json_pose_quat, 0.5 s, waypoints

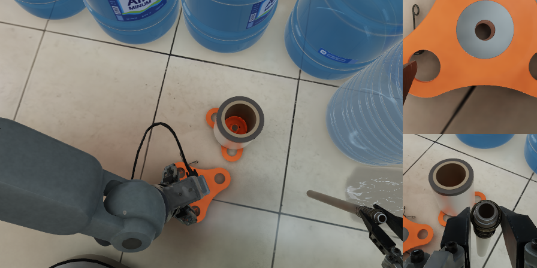R 355 -212 380, 55 55 -63, 71 -71 0, 22. L 271 47 67, 20 -18 -96, -68 -73 0, 97. Camera 290 28 772, 18 7 -98, 41 -91 1
{"right": {"position": [0.355, -0.212, 0.380], "rotation": [0.166, -0.834, -0.344, -0.399], "gripper": 0.022}, "left": {"position": [0.271, 0.047, 0.067], "rotation": [0.048, 0.921, -0.365, 0.126], "gripper": 0.097}}

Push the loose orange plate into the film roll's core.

{"right": {"gripper": 0.000}, "left": {"position": [0.265, 0.048, 0.050], "rotation": [0.049, 0.919, -0.371, 0.122]}}
